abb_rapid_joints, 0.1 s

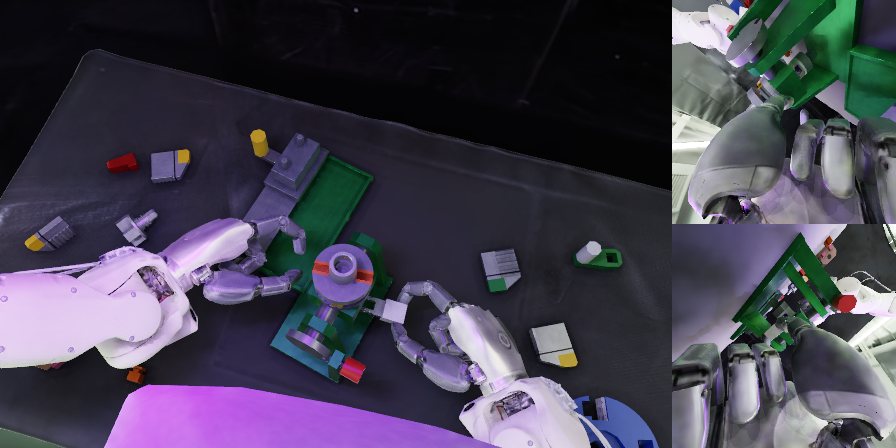R joints 35 -52 17 99 -85 -28 1, 383 -34 64, 13 89 -44, -99 16 4, 19, tips -42 -81 196, -41 -110 199, -21 -75 99, -2 -79 92, 15 -87 82. L joints 86 -59 -37 105 -51 -37 12, 410 108 114, 11 -85 -51, 98 18 -8, 22, tips -44 81 196, -43 111 197, -20 75 102, 0 77 96, 19 83 84. Camera 187 3 796, 38 9 -92, 24 -97 0
T_ROB_R: MoveAbsJ [34.7,-51.7,16.8,98.9,-85.4,-27.7,1.1], vmax, fine, tool0;
T_ROB_R: g_MoveTo 19.3;
T_ROB_R: Set_thumb [-41.6,-80.7,196.3];
T_ROB_R: Set_index [-41.2,-110.2,199.1];
T_ROB_R: Set_middle [-21.0,-75.3,98.9];
T_ROB_R: Set_ring [-2.2,-78.8,92.5];
T_ROB_R: Set_little [14.8,-87.0,81.6];
T_ROB_L: MoveAbsJ [85.7,-59.0,-37.2,104.8,-50.7,-36.6,11.8], vmax, fine, tool0;
T_ROB_L: g_MoveTo 22.4;
T_ROB_L: Set_thumb [-44.5,81.3,195.9];
T_ROB_L: Set_index [-43.0,111.5,196.5];
T_ROB_L: Set_middle [-19.7,74.7,102.0];
T_ROB_L: Set_ring [0.4,76.6,95.6];
T_ROB_L: Set_little [18.7,83.1,84.4];

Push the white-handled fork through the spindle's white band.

T_ROB_R: MoveAbsJ [35.7,-51.4,17.1,97.5,-84.3,-25.5,3.7], vmax, fine, tool0;
T_ROB_R: g_MoveTo 0.0;
T_ROB_R: Set_thumb [-41.9,-80.1,196.6];
T_ROB_R: Set_index [-41.1,-110.1,199.1];
T_ROB_R: Set_little [14.7,-87.1,81.6];
T_ROB_L: g_MoveTo 24.0;
T_ROB_L: Set_thumb [-44.5,81.4,195.9];
T_ROB_L: Set_index [-42.8,111.0,196.3];
T_ROB_L: Set_middle [-19.8,74.8,101.9];
T_ROB_L: Set_ring [0.3,76.7,95.5];
